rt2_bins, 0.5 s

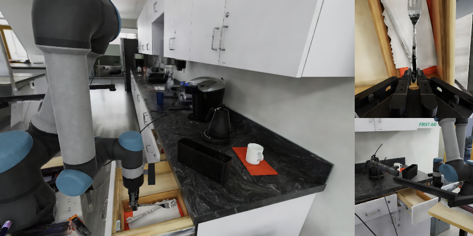R 310 -53 -52, -1 0 -100, -41 -91 1, 11. Camera 159 -553 509, 52 78 -36, 84 -54 4

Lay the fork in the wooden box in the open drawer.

0 136 118 105 126 122 137 255
